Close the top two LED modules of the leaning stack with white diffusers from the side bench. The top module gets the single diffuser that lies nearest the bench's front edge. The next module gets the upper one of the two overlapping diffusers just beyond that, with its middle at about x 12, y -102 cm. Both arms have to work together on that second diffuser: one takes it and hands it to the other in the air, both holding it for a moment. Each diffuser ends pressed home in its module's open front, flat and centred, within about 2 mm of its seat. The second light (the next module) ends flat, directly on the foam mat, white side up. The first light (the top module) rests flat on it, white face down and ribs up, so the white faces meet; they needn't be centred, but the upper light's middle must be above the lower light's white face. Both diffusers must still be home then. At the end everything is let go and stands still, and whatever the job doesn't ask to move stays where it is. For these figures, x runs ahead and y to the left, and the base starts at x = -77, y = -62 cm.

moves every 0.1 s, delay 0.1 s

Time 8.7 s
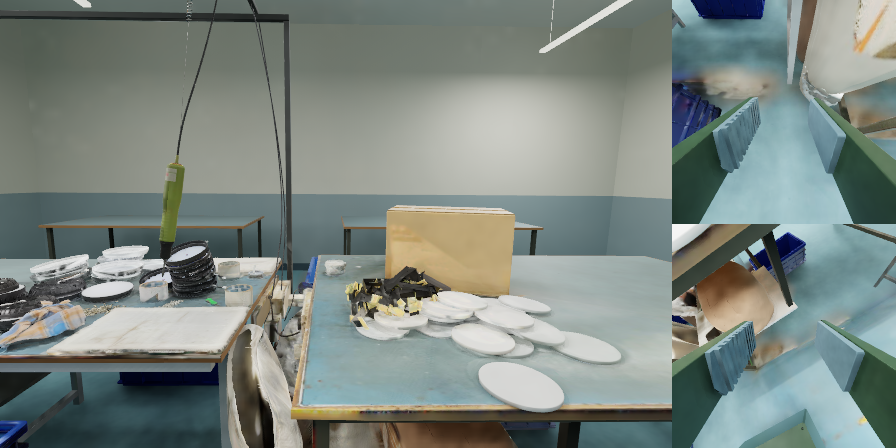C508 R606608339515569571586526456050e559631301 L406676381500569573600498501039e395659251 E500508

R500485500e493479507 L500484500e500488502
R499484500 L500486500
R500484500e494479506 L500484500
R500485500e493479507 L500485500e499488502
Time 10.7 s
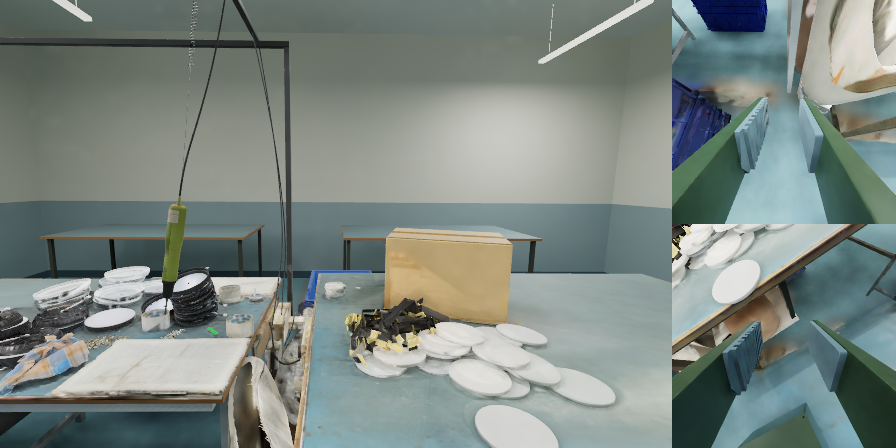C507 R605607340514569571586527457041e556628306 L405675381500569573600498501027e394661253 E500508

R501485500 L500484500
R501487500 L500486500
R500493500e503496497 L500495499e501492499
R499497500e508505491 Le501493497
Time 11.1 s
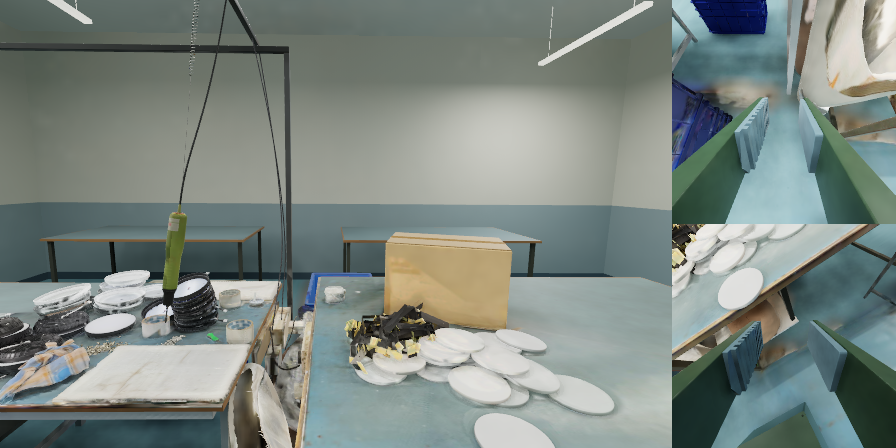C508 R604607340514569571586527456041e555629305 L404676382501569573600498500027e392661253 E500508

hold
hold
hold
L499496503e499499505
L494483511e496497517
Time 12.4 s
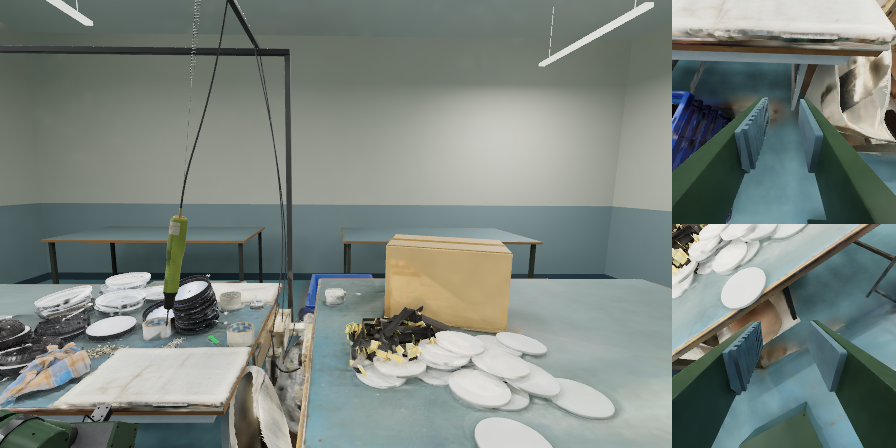C508 R602609338515569571586527456041e553631302 L387619398500568573600498502027e377639298 E500508

L481415492502501502500e483448549
L484425487502501502500e485451539
L486439485502501502500e487457530
L489455487e491467520
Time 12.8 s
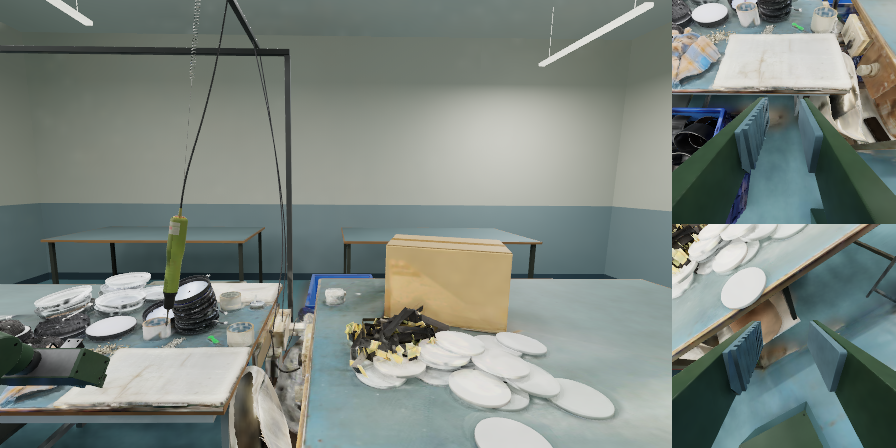C507 R604609338515569570585527455041e555631302 L382588393500567575600500500027e373621316 E500508

L494474491e495480512
L498489497e498491505
L500498500
hold
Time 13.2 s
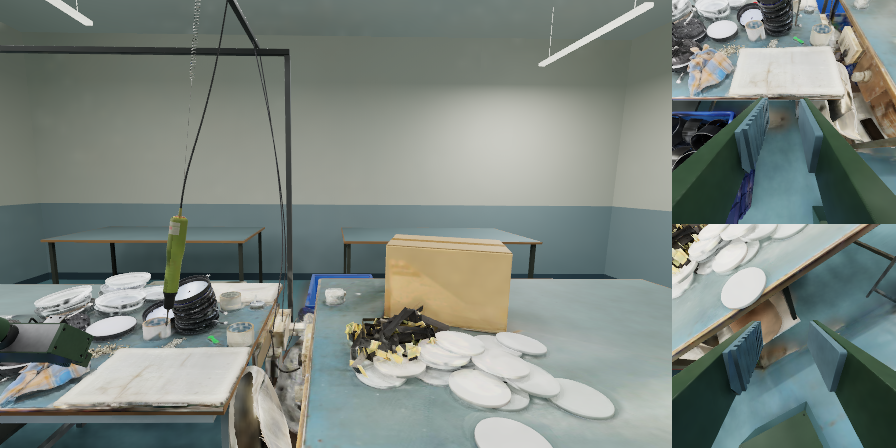C507 R604609338515569570585527455041e555631302 L381581391500566575600501500027e371615320 E500511

hold
hold
E500661
E500661
E500613
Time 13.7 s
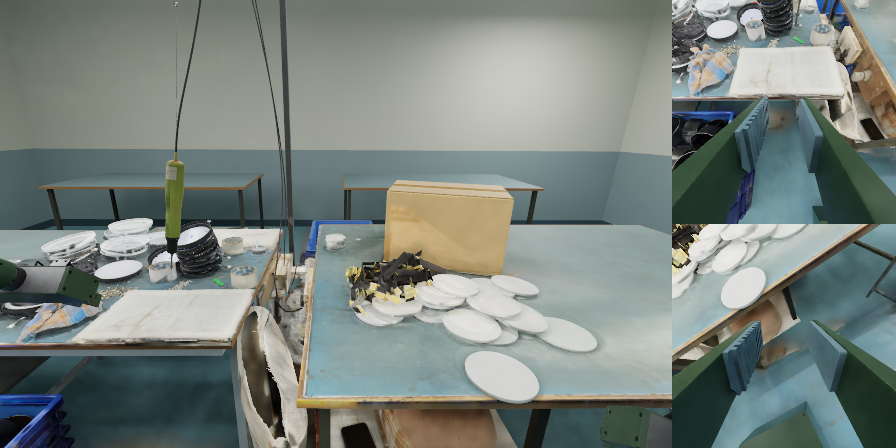C517 R604608337515569571586527456041e556630301 L381581389499566575600501500027e372614318 E500526

E500543
E500508
hold
hold
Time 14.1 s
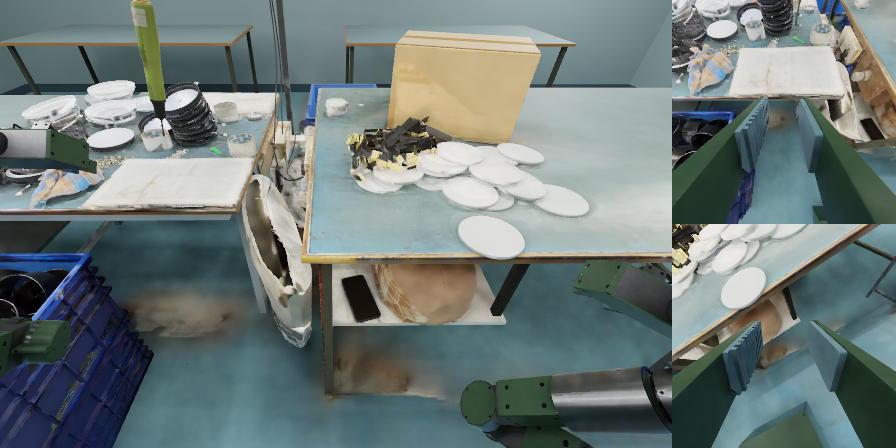C540 R605605331515569570585527455041e556627296 L382577385500566575600501500027e372610314 E500540

B502505498
B503509496
B505514495
B506517494
B506518494
B506518495
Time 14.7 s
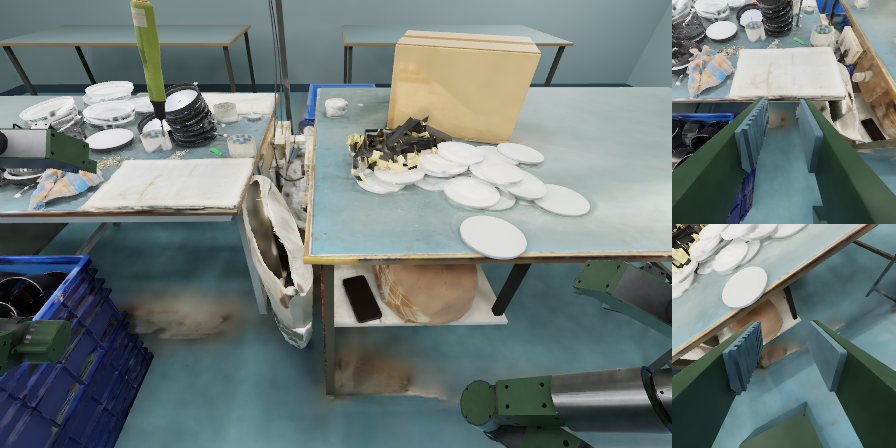C540 R602607327515569570585527455041e553629291 L379579381500566575600501499027e369612310 E500540

B506518495
B507518495
B507518495
B507518494
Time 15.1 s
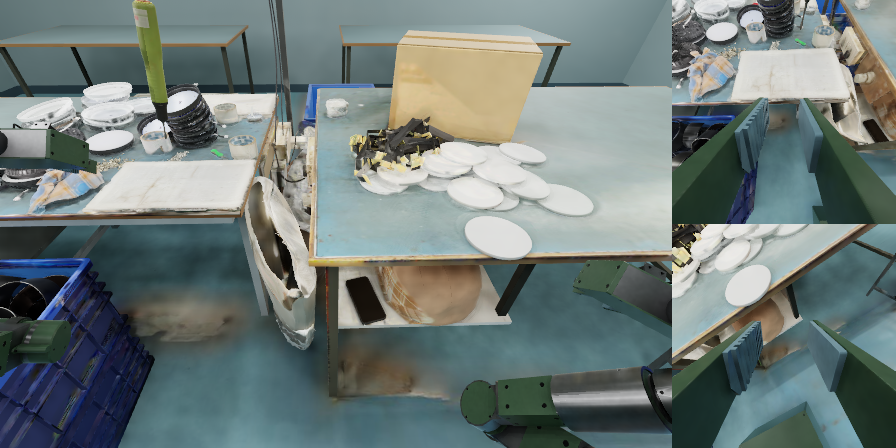C539 R603603334515569570586527456041e555625298 L380575387499566575600501500027e371608316 E500540

B506518494
B506518494
B506518494
B507518495
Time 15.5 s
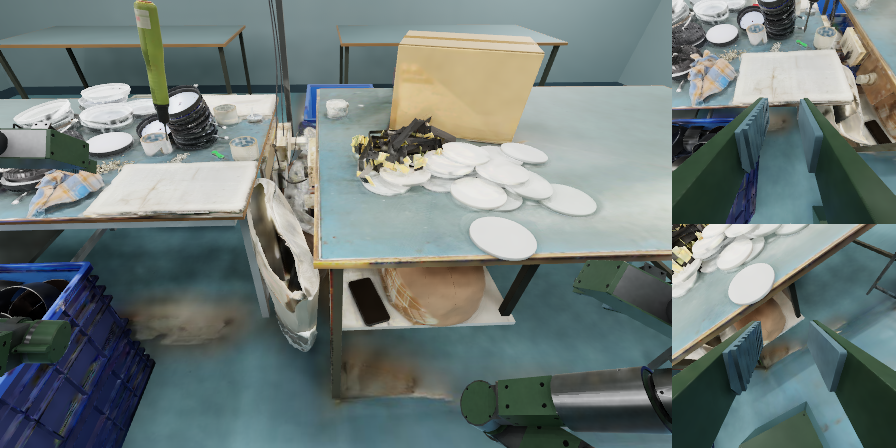C539 R604604332515569570585527455041e555626297 L381576386500566575600501499027e372610315 E500540

B507518495
B507518495
B506518494
B506519494
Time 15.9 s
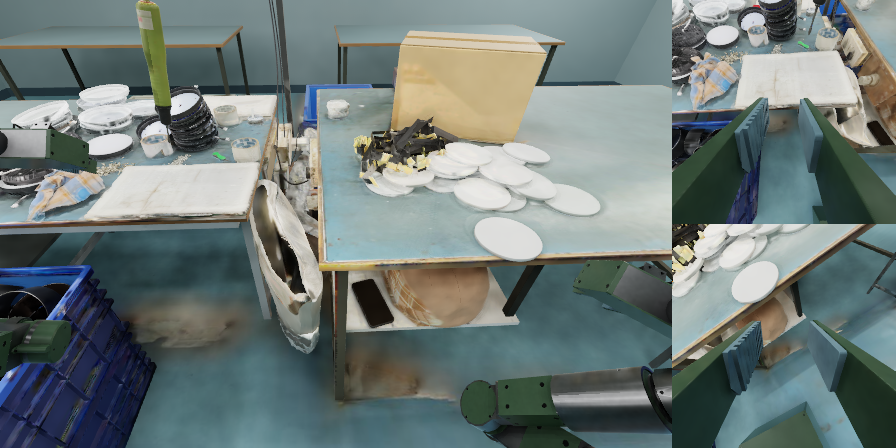C540 R603603332515569571586527456041e554625296 L379576384499566575600501500027e370609313 E500540

B506519494
B506519494
B507518494
B507518495
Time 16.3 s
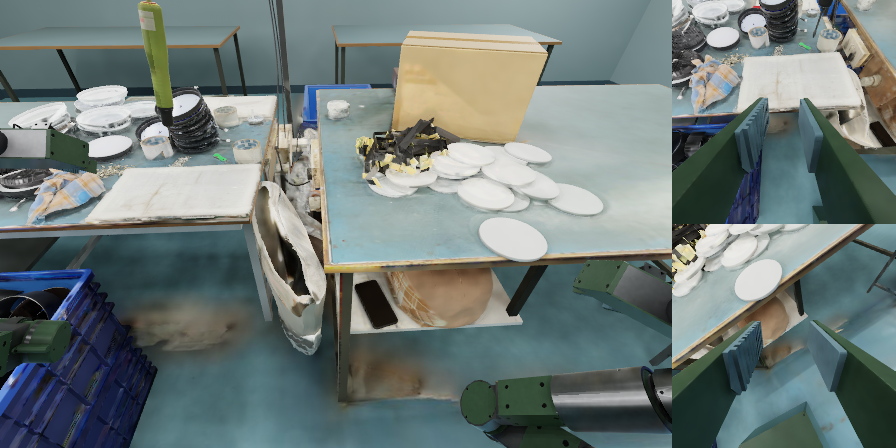C540 R605606335515569570586527456041e556628299 L381579388499566575600501500027e372612317 E500540

B507518495
B506518495
B506518494
B506518494
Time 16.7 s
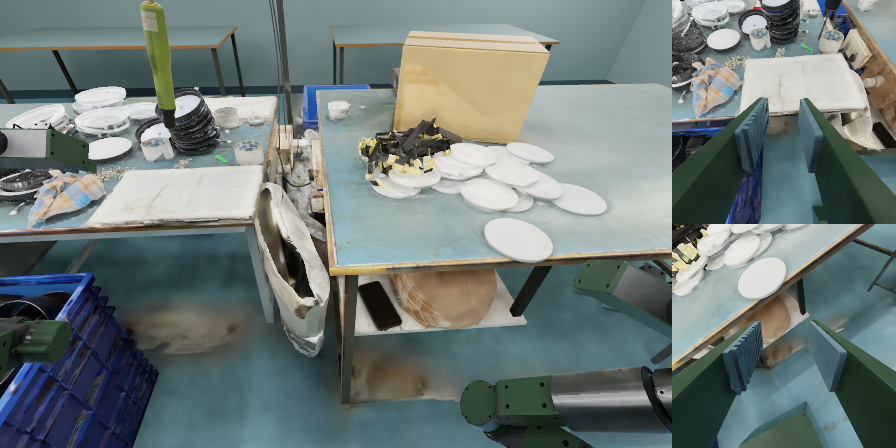C540 R602604338514569571586527456041e553626302 L378576388499566575600501501027e369610317 E500540

B506518494
B506518495
B506518495
B506518495
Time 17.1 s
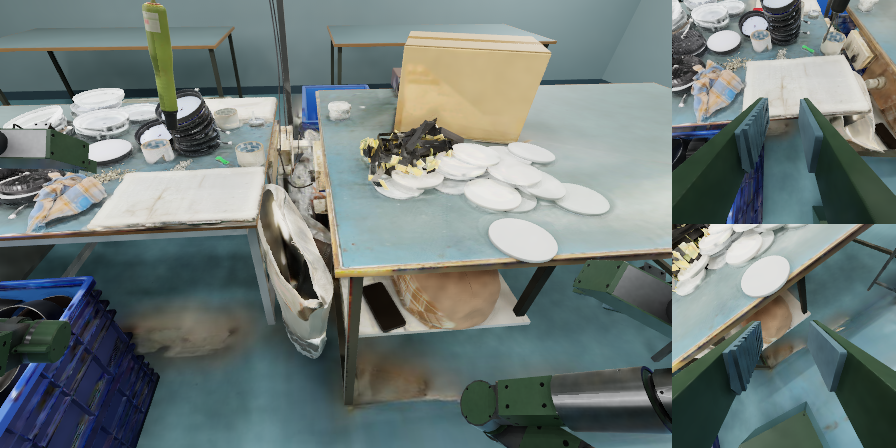C540 R608604330516569570585527454041e559626295 L385576386501566575600501499027e375610315 E500540

B507518494
B507518494
B507518494
B506519494
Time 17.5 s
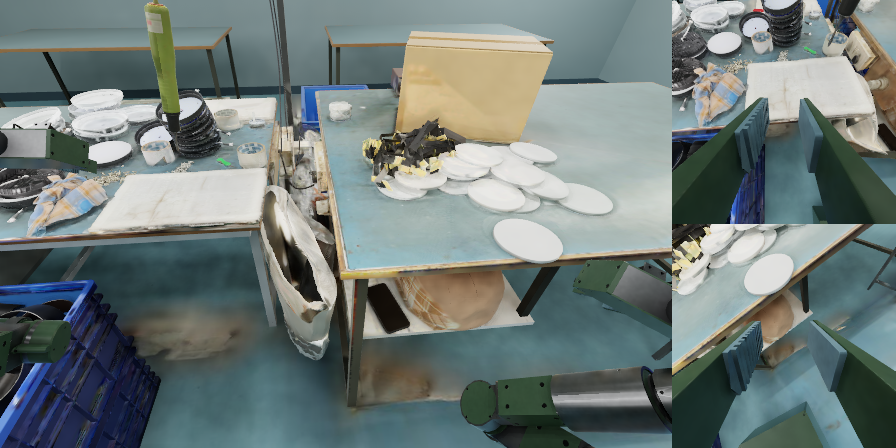C540 R604605333515569570585527455041e555627297 L380577386500566575600501500027e371610315 E500540

B506519494
B506519495
B506518495
B506518495
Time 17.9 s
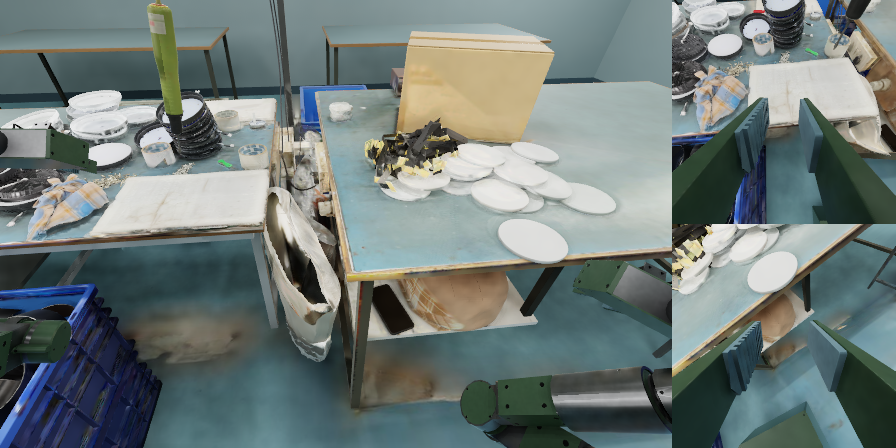C540 R605606330515569570585527455041e557628294 L382578383500566575600501500027e373612312 E500540

B506518494
B507518494
B507518494
B507518494
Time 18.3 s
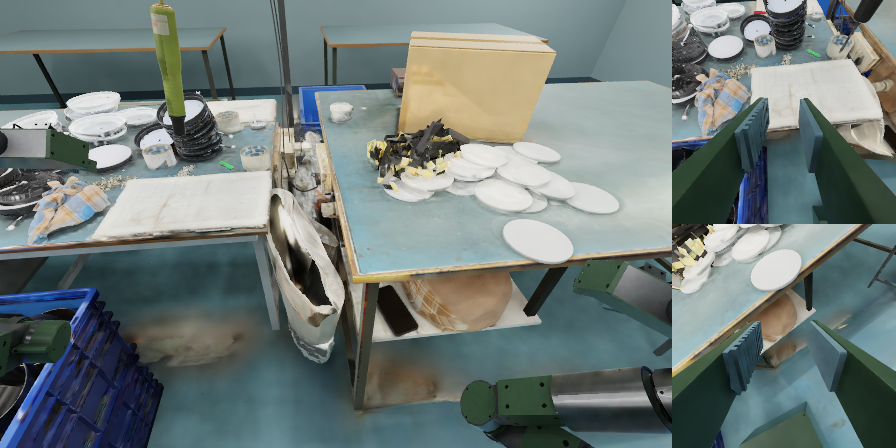C539 R602603332516569570585527455041e553625297 L379576387500566575600501499027e369609316 E500540

B506518495
B506518495
B506518494
B506518494
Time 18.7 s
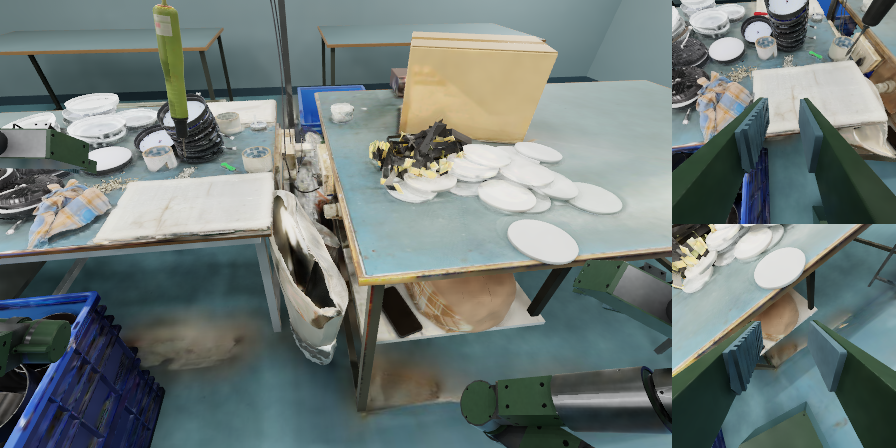C539 R604606332515569570585527455041e556628296 L381578385500566575600501500027e372612314 E500540

B506518494
B506518495
B506519495
B507519494
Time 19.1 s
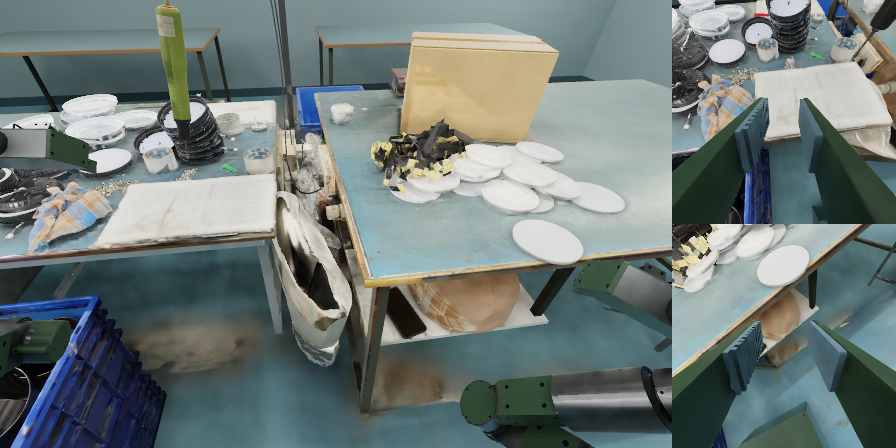C540 R599608334515569570586527456041e551630298 L376580387499566575600501500027e367614316 E500540

B507519494
B507518494
B506518495
B506518495
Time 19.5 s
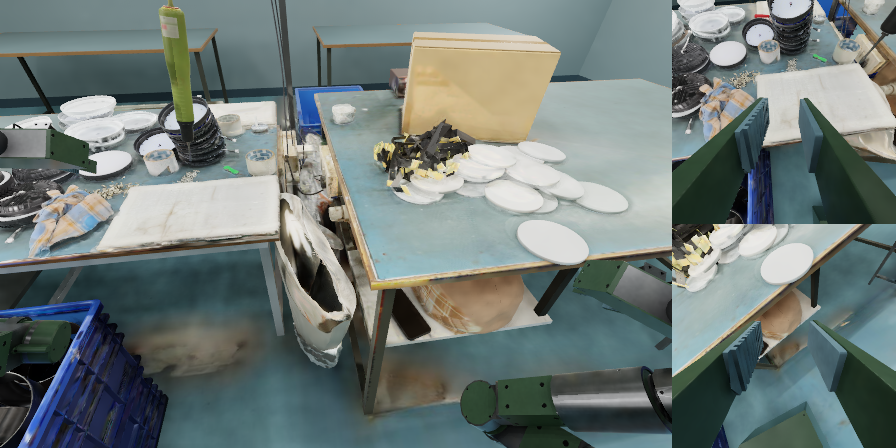C539 R606603332515569570585527455041e558625296 L383575385500566575600501500027e374609314 E500540

B506518495
B506518494
B506518494
B506518494
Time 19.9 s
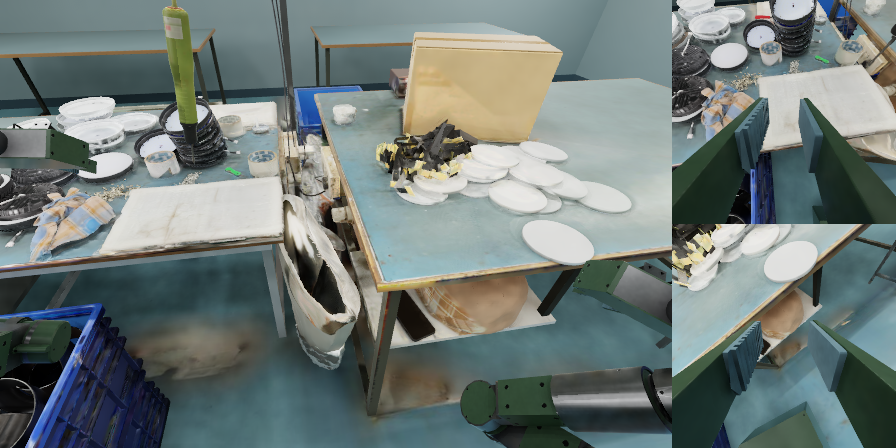C539 R604605332515569571586527456041e555627296 L380578384499566575600501501027e371611313 E500540

B506518494
B506518495
B506518495
B506519494
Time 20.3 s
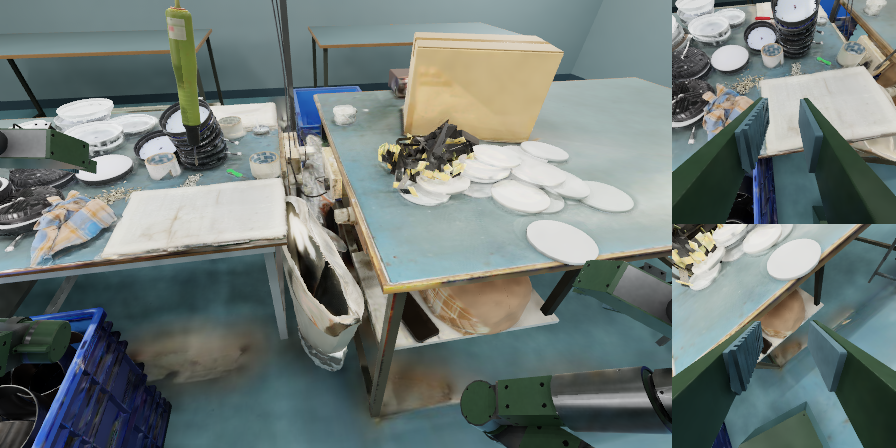C539 R605602332515569571586527456041e557624296 L382574384499566575600501500027e373607313 E500540

B507519494
B507519494
B507518494
B506518495
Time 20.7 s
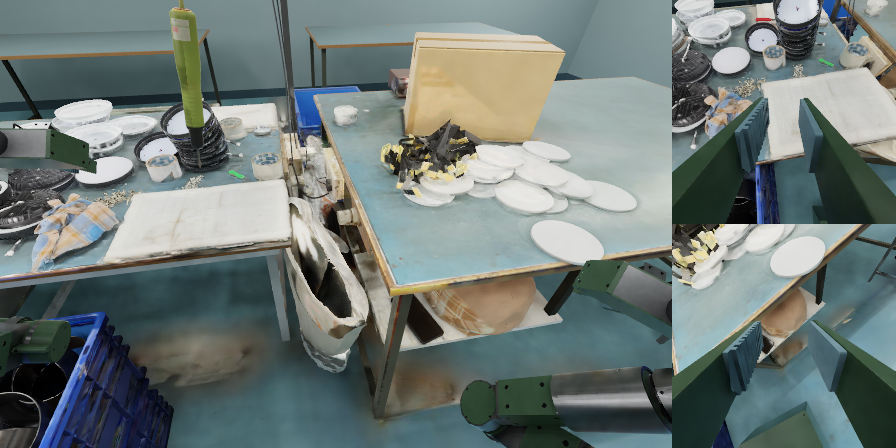C539 R604603332514569571586527457041e556625296 L380576382498566575600501501027e372609311 E500540

B506518495
B506518495
B506518495
B506518494
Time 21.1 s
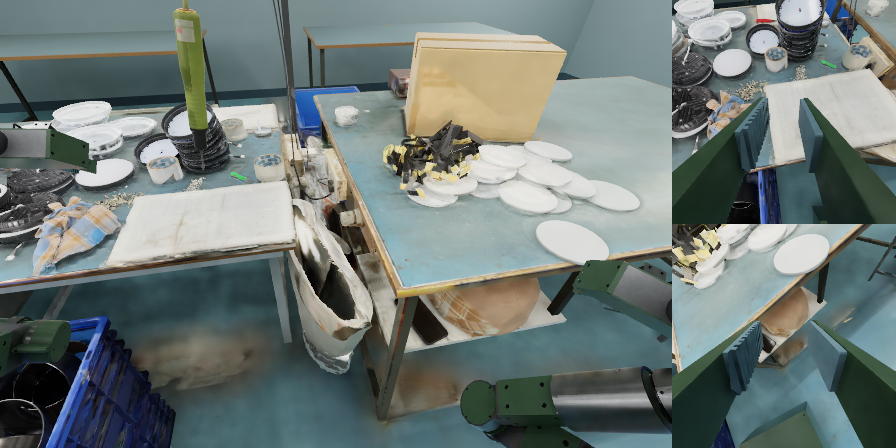C539 R603603332515569571586527456041e555625296 L380575384499566575600501500027e371609314 E500540

B506518494
B506518494
B506518494
B506519495
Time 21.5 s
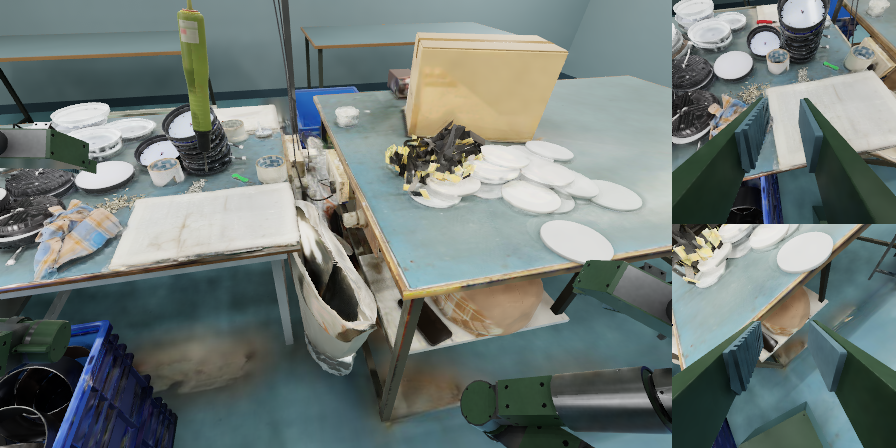C539 R602604332515569570586527456041e553626297 L378576385499566575600501500027e369610314 E500540

B506519495
B506519494
B506518494
B507518495
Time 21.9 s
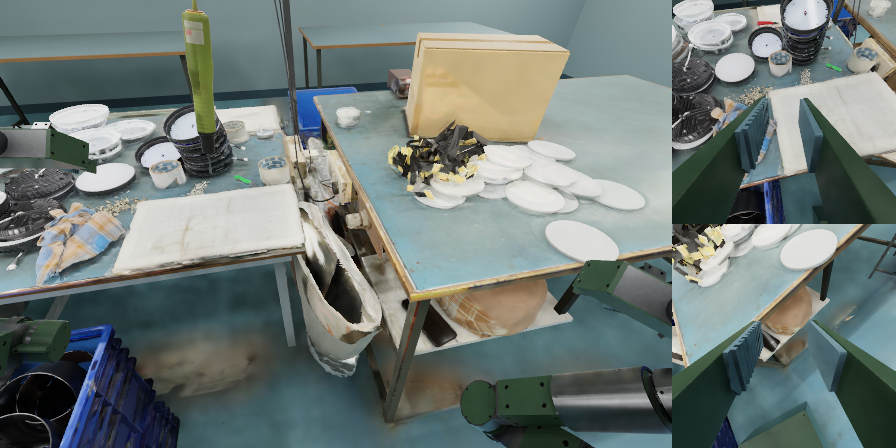C540 R604605333515569570585527455041e556627298 L381577387500566575600501500026e372610316 E500540

B507518494
B507518494
B506518495
B506518494
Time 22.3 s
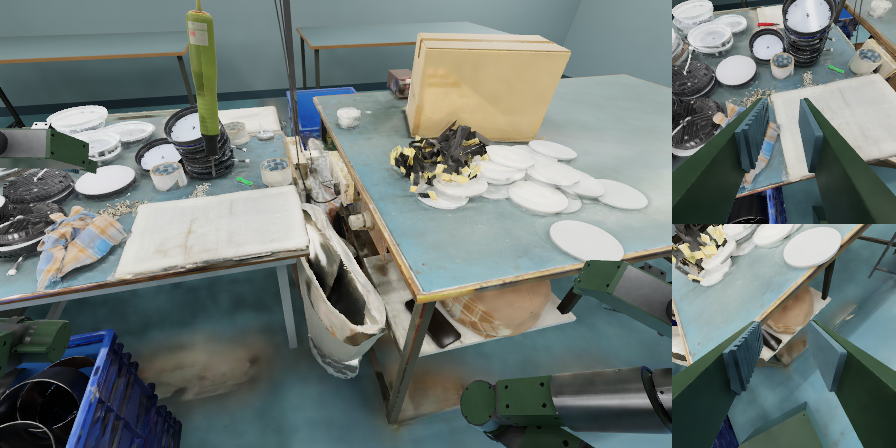C539 R604603333515569570585527455041e556625297 L381576386500566575600501500026e372609316 E500540

B506518494
B506518494
B506519495
B506519495
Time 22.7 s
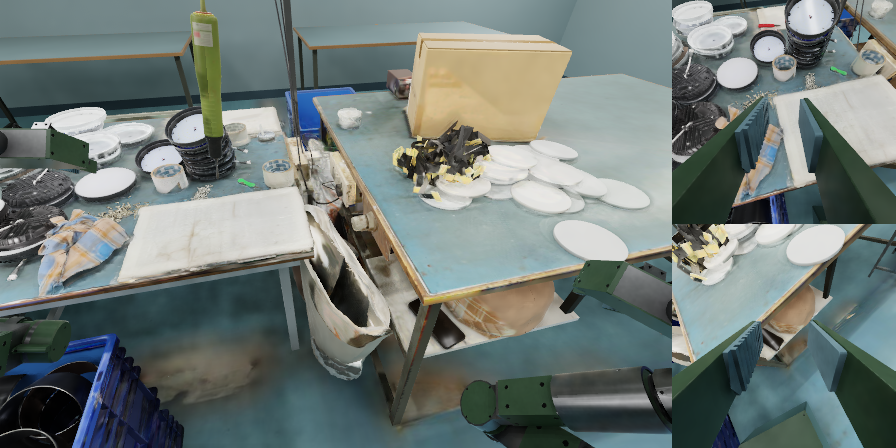C540 R603604334515569570585527455041e554626298 L380576387500566575600501500026e370609317 E500540

B506519494
B506518494
B505513496
B503509498
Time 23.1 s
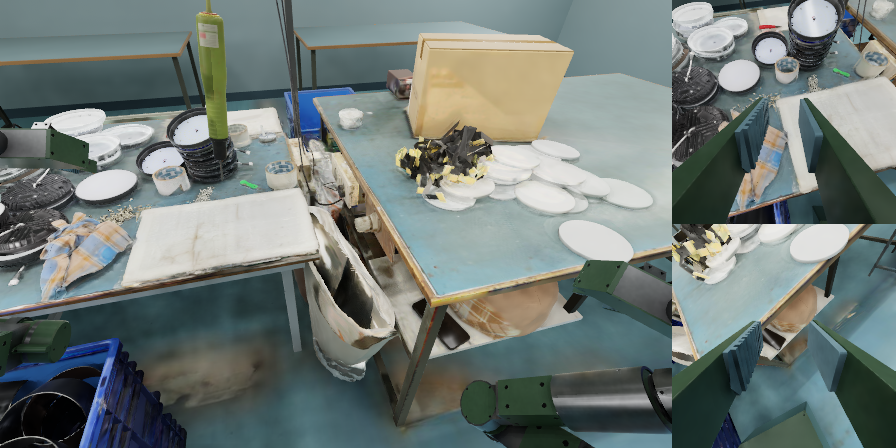C540 R604605332515569570585527455041e556627296 L380578385500566575600501500026e371611314 E500540

hold
hold
hold
hold
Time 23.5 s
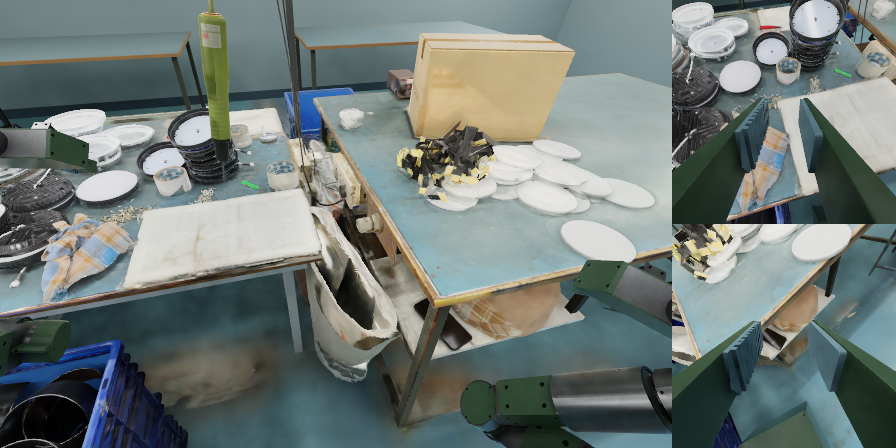C540 R607604332515569571586527456041e559626296 L384577383499566575600501501026e375610313 E500540

hold
L500498503e500498501
L499497512500499499500e503496503
L498496524501497497500e507495506
L498494535502495495500e510493508
L497493544502494494500e512490511
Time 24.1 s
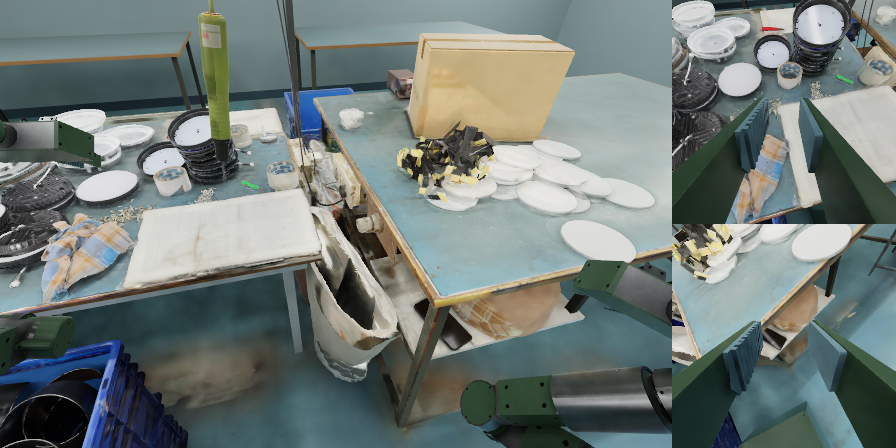C540 R607604332515569571586527456041e559626296 L382576393498566575600496505026e378608315 E500540

L497494550502494493500e515488513
L496496555503494494500e517487513
L496499558503493495500e519485514
L497502557502493495500e520483514
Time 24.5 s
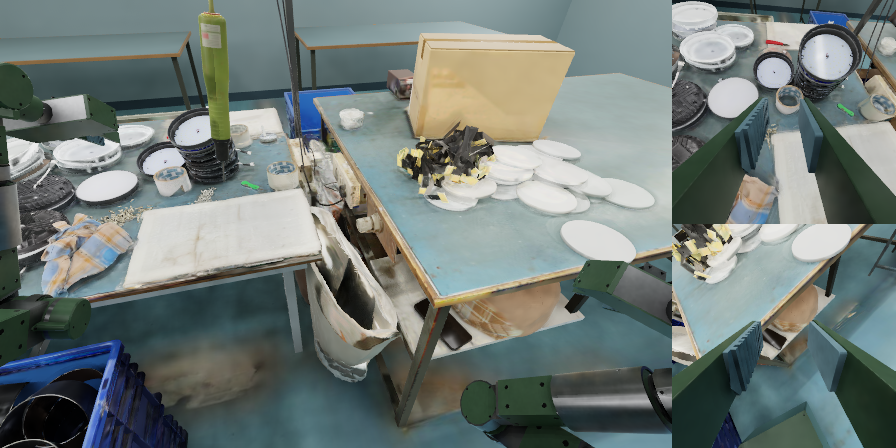C540 R607604332515569571586527456041e559626296 L380575420496563578598487516026e385602321 E500540

L499505556502494497500e520482514
L501506553502495498500e520481513
L503508548501496499500e519481512
L505509544501497500500e518481511
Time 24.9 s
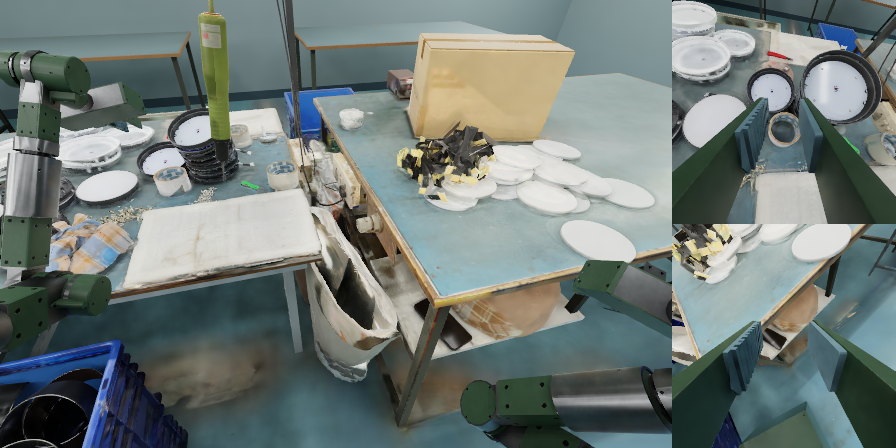C540 R607604332515569571586527456041e559626296 L381579442492561579596484523026e394595326 E500540

L507510538501497501500e517484509
L508509531e515486507
L508508524501499501500e512488505
L507505517e508492503
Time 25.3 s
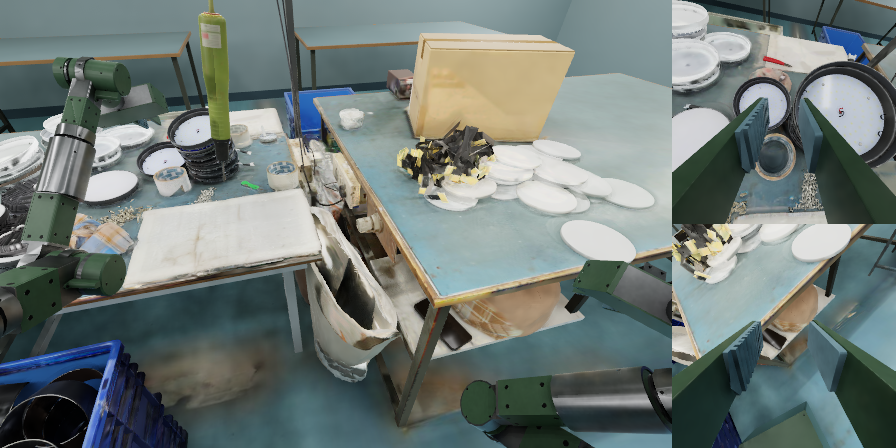C540 R607604332515569571586527456041e559626296 L383583454489560579596485525026e399589329 E500540

L505503509500500501500e505495502
L502500504e502497501
hold
hold
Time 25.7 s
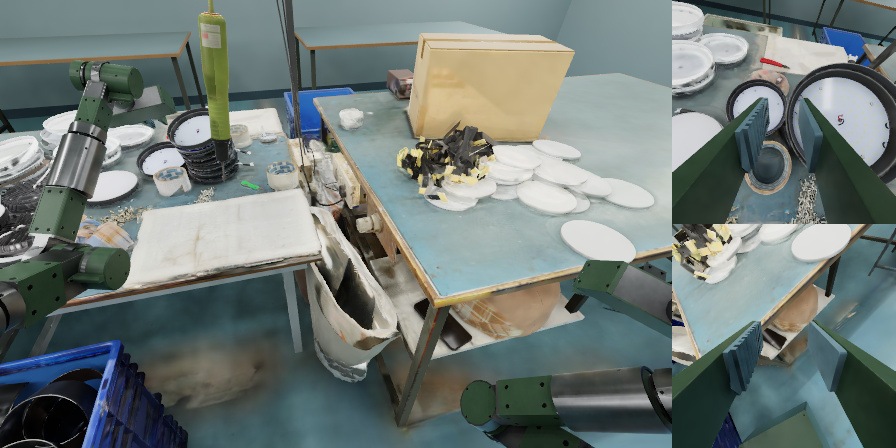C540 R607604332515569571586527456041e559626296 L384584456488560579596485525026e400588330 E500540

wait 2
L501504503
L502509506
L502511507
L502511507
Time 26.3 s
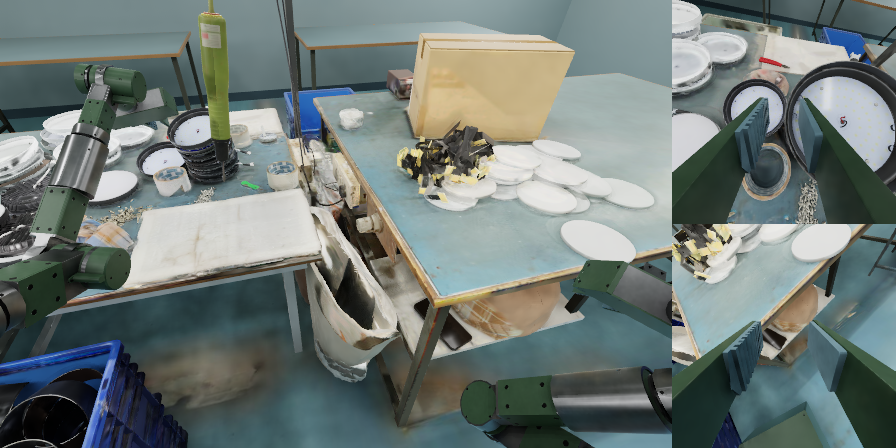C540 R607604332515569571586527456041e559626296 L385587459488560579596485525026e401588330 E500540

L501507505
L500506503
L500506503
L501506503
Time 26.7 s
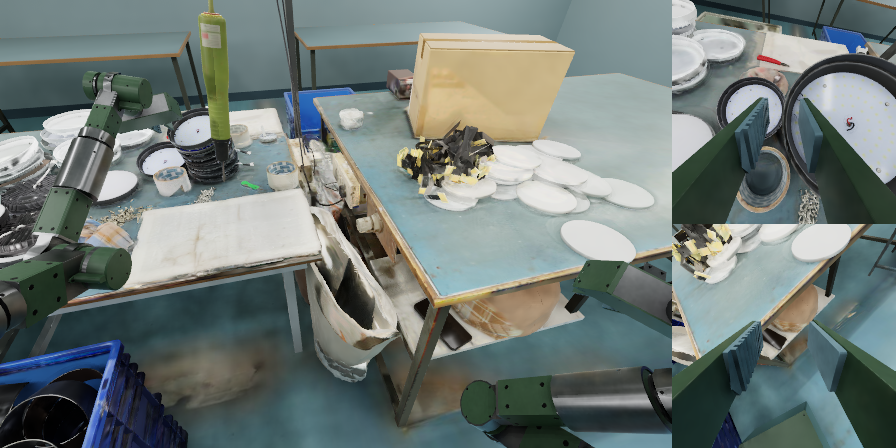C540 R607604332515569571586527456041e559626296 L385590461488560579596485525026e401588330 E500540

L501507503
L500504501e495503499
Le494502499
L499500500500500501474
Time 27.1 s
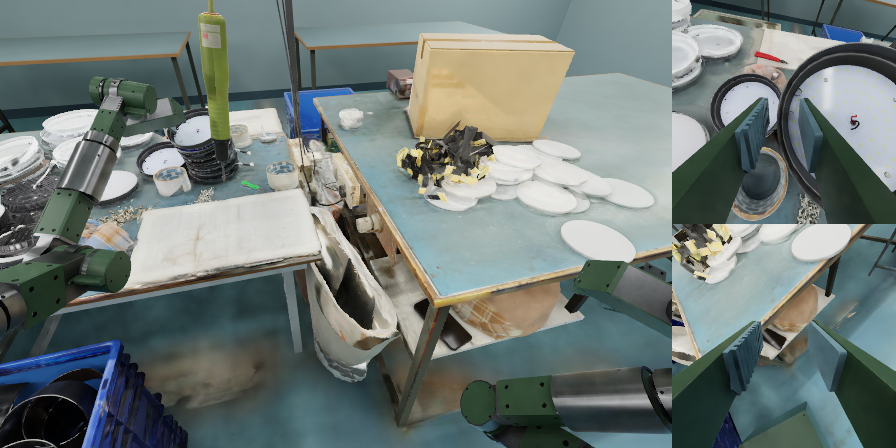C540 R607604332515569571586527456041e559626296 L386592461488560579596486525018e400588329 E500540

L500500500500500501474
L501500500500500500490
hold
hold
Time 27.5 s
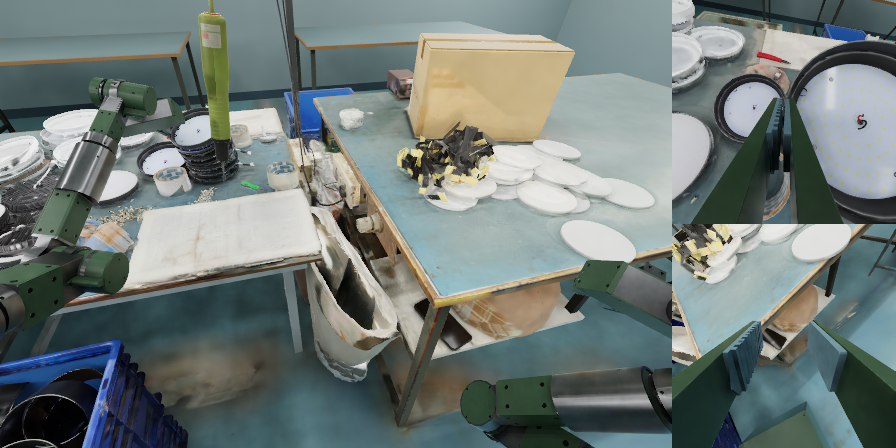C540 R607604332515569571586527456041e559626296 L385592461488560579596486525003e400588329 E500540

hold
L499494498
L499488496
L499487496
L499486496
L499488496
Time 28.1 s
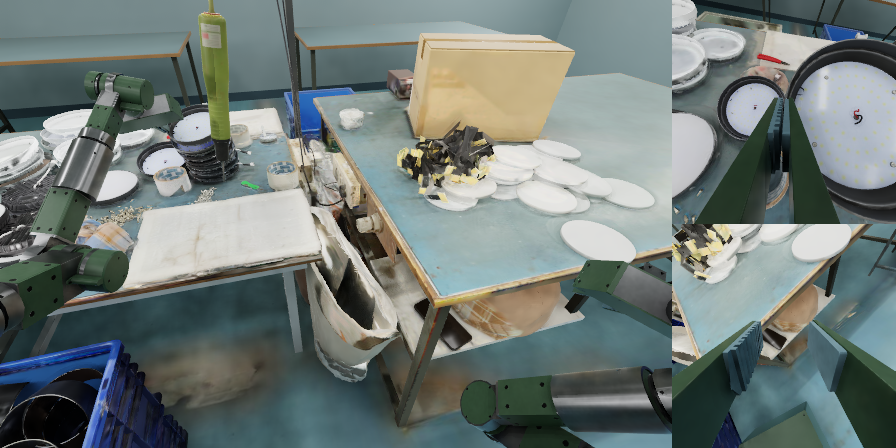C540 R607604332515569571586527456041e559626296 L386588459488560579596486525002e400587330 E500540

L499487498
L499486499
L500484499
L500485499
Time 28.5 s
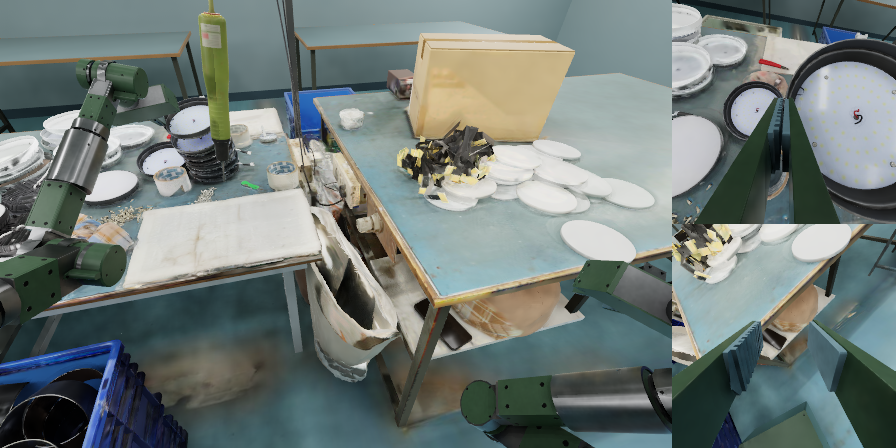C540 R607604332515569571586527456041e559626296 L385582458488560579596486525002e399584330 E500540

L500487499
L500493500e494497500
L500498500e494499499
hold
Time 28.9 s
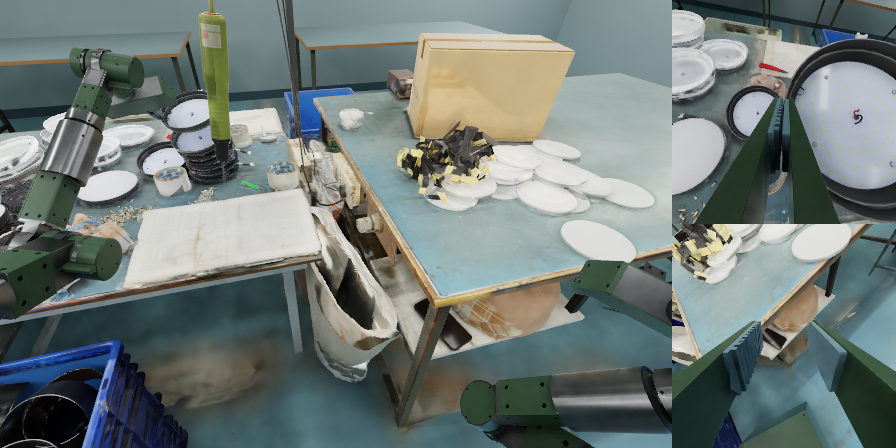C540 R607604332515569571586527456041e559626296 L385580458488560579596486525002e398583331 E500540

hold
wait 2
L502500498e499502499
L507504493499502500499e498508497
L515510485498505500499e498516495
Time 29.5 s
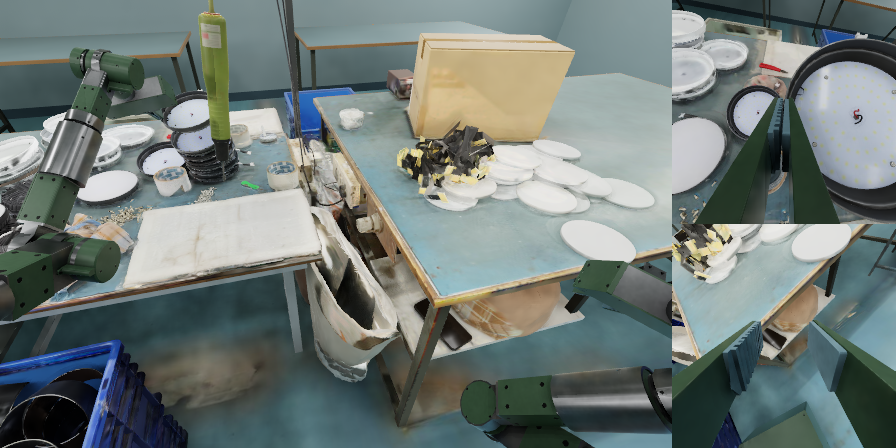C540 R607604332515569571586527456041e559626296 L387580457489561579596486524002e397585330 E500540

L523515477496508500499e497523492
L530520469495510501499e496528490
L536524461495512502499e495533487
L542528452493515502499e494535484
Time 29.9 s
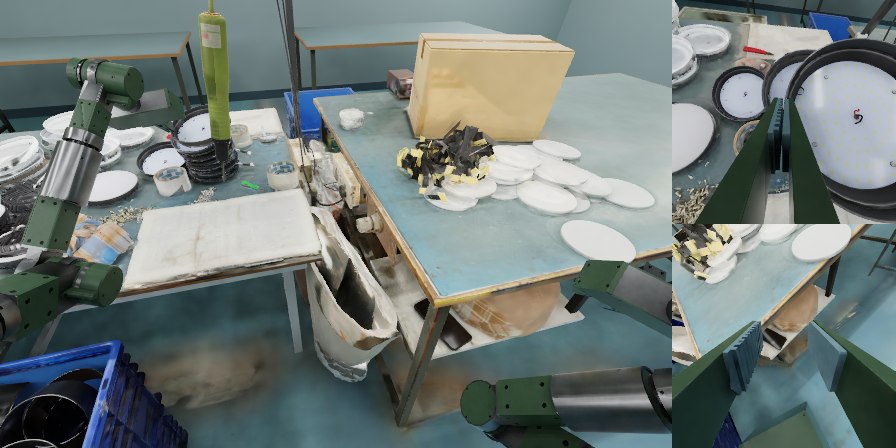C540 R607604332515569571586527456041e559626296 L402589441502566575599489507002e395598325 E500540

L544530445492517503499e494535482
L545532438493518504499e494536479
L543534432493519504499e494537477
L539533430492519504499e495533477
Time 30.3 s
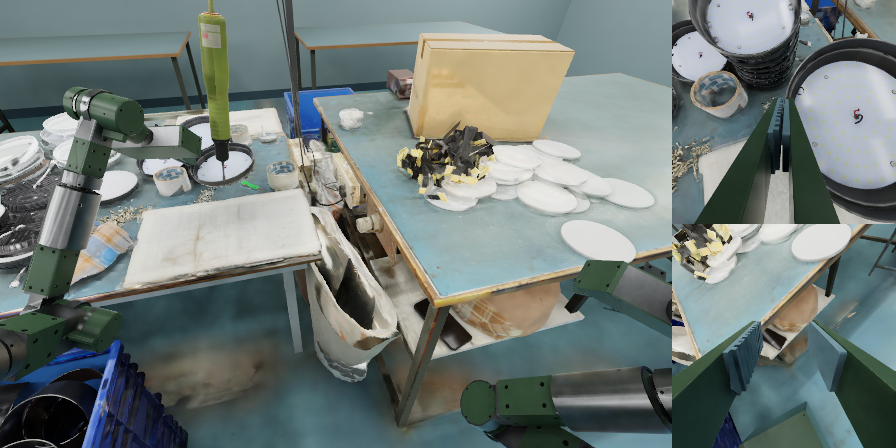C540 R607604332515569571586527456041e559626296 L419600417516573566598494484002e393611318 E500540

L533529431493518505499e495529478
L527524436495517505499e495525479
L520521445496515504499e496520482
L513515459497511503499e497515486
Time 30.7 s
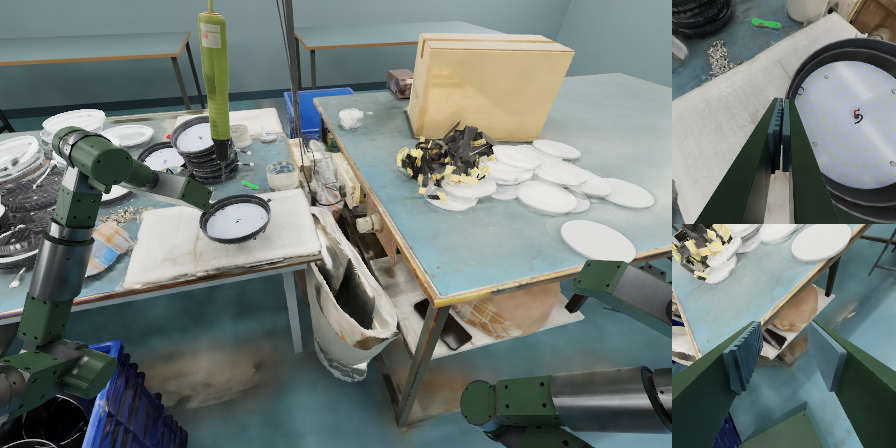C540 R607604332515569571586527456041e559626296 L432612387526580553591498458002e391622309 E500540

L507509476498506502499e499508492
L503503492e500502497
L500500499
hold
